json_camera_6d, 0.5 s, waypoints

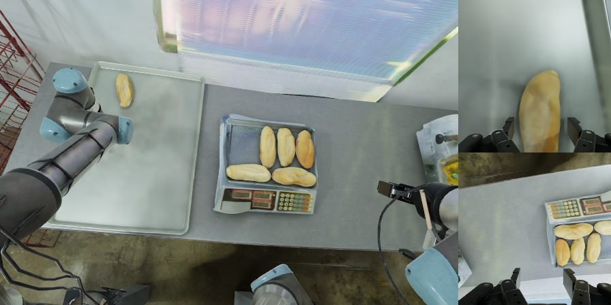R 382 84 625, -2 -6 100, -97 -22 -3, 61. L -465 -72 1002, -13 39 91, -96 -27 -2, 73. Camera 972, 13 -39 -91
{"right": {"position": [0.382, 0.084, 0.625], "rotation": [-0.223, 0.973, 0.059, -0.975, -0.222, -0.033], "gripper": 0.061}, "left": {"position": [-0.465, -0.072, 1.002], "rotation": [-0.234, 0.883, -0.407, -0.963, -0.267, -0.025], "gripper": 0.073}}

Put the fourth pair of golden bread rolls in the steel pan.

{"right": {"position": [0.382, 0.084, 0.624], "rotation": [-0.223, 0.973, 0.058, -0.975, -0.222, -0.033], "gripper": 0.061}, "left": {"position": [-0.465, -0.072, 1.002], "rotation": [-0.234, 0.885, -0.402, -0.964, -0.265, -0.024], "gripper": 0.050}}
